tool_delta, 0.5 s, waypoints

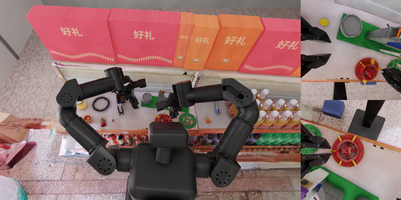R 155 1033 517, 0 100 0, -33 0 95, 12. L -84 1023 587, 30 95 -12, 10 -15 -98, 32. Camera 1088, 1 85 53, 100 -1 0

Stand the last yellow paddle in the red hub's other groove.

R500500500500500500501 L475438514513477489501
